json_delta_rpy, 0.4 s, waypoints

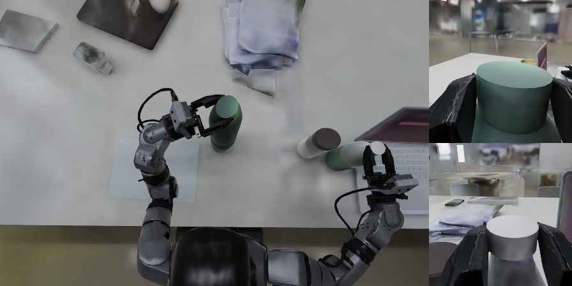R 269 -400 233, 98 12 14, 12 -99 0, 35. L 333 -7 336, 34 -92 20, -94 -35 2, 51. Camera 146 7 850, 21 1 -98, 2 -100 -1

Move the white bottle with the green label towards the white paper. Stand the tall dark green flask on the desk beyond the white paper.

{"right": {"position": {"x": 2.6, "y": 1.5, "z": 10.3}, "rotation": {"roll": -0.1, "pitch": 0.4, "yaw": 0.6}, "grip": 0.00}, "left": {"position": {"x": -0.1, "y": 0.3, "z": 13.6}, "rotation": {"roll": 0.1, "pitch": 0.2, "yaw": 0.5}, "grip": 0.12}}
